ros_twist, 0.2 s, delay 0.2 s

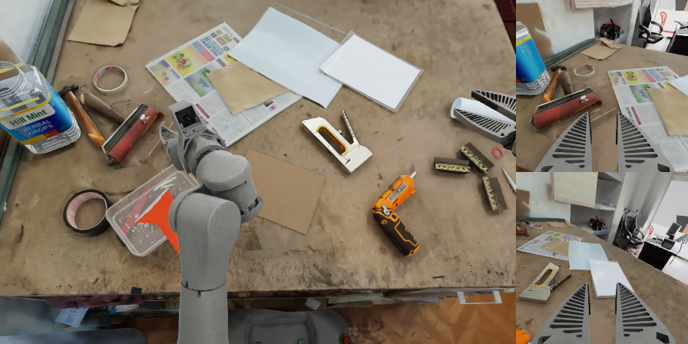R 602 -352 185, 76 49 -42, 61 -76 23, 46. L 630 268 94, 70 39 -60, 47 -88 -2, 45. Camera 218 128 762, 40 -5 -92, -6 -100 3

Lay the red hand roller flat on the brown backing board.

right_twist: {linear: {x: 0.000, y: 0.000, z: 0.000}, angular: {x: 0.00, y: 0.00, z: 0.00}}
right_gripper: {position: 0.047}
left_twist: {linear: {x: 0.077, y: 0.242, z: -0.064}, angular: {x: -0.07, y: 0.10, z: 0.73}}
left_gripper: {position: 0.045}
